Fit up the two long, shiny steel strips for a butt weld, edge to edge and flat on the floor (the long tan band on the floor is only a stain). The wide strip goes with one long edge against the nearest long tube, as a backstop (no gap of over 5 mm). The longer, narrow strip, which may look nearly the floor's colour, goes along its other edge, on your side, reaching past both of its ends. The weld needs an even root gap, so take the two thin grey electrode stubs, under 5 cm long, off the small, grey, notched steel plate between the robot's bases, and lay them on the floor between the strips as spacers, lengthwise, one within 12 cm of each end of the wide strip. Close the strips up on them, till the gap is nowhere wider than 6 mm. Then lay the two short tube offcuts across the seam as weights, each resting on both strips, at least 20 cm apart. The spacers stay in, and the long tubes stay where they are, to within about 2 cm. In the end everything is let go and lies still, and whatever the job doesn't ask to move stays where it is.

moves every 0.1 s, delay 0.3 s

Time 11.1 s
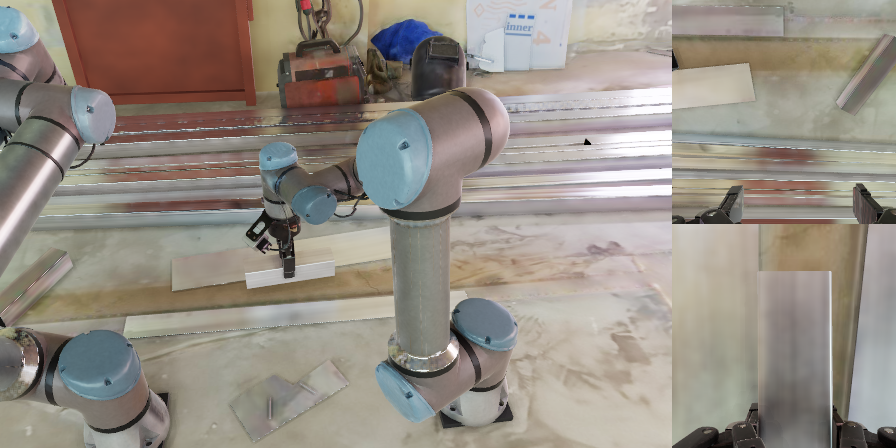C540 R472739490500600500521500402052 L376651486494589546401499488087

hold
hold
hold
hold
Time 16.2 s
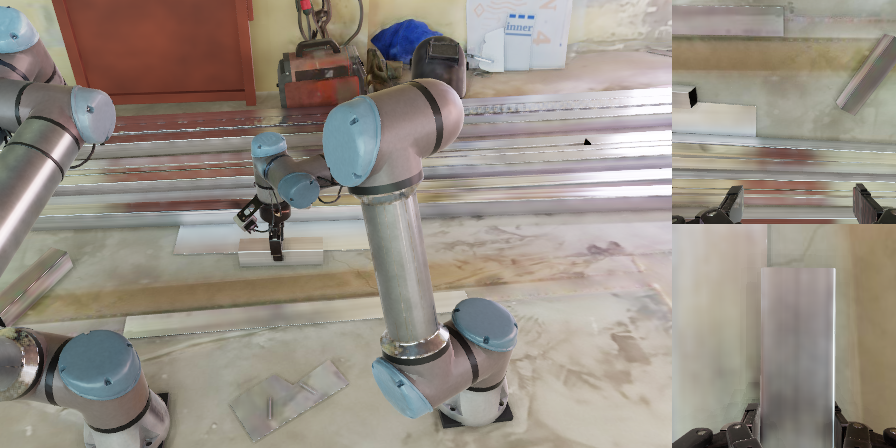C540 R465747512500600500504500400057 L376651486494589546401499488087

R500494498500500500460
R500489498500500500460
R500485499500500500460
R500481499
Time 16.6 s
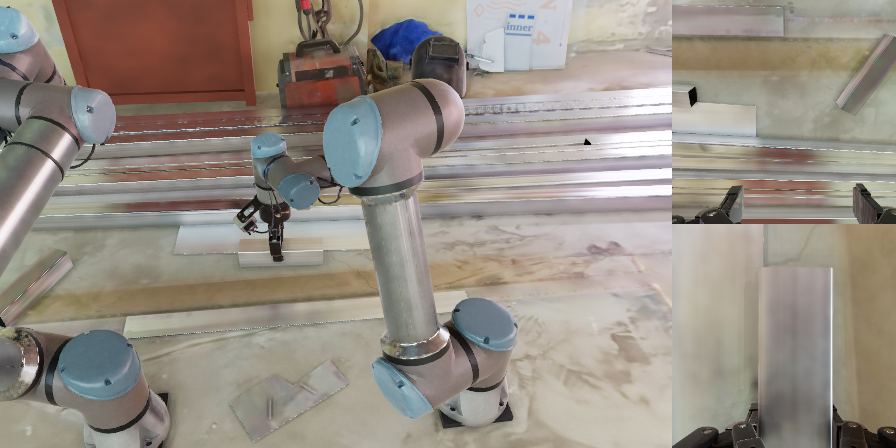C540 R465747512500600500504500400052 L376651486494589546401499488087

R500479501
R500479501
R500483501
R499488501
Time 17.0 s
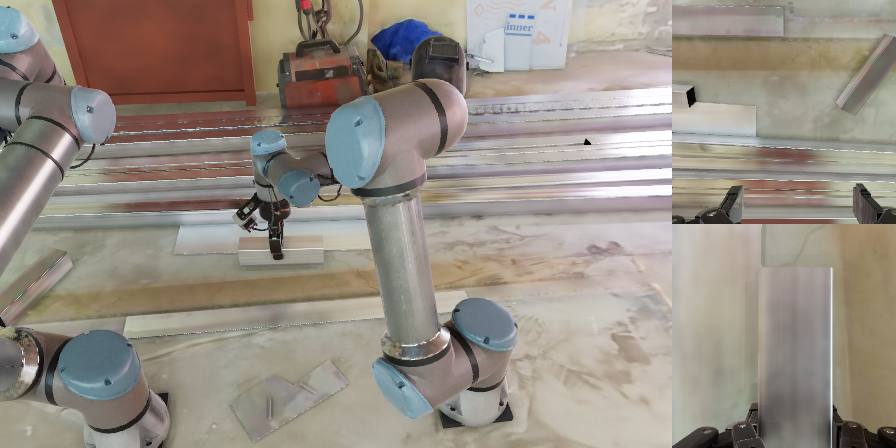C540 R465744511500600499504499400052 L376651486494589546401499488087

R499493501
R499496501
R499497501
R499498501
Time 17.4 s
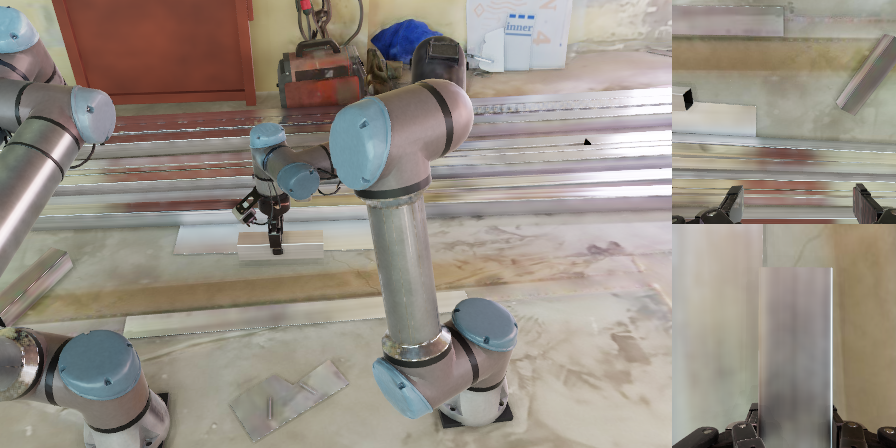C540 R465741511500600499504499400052 L376651486494589546401499488087

R500498501
hold
hold
hold
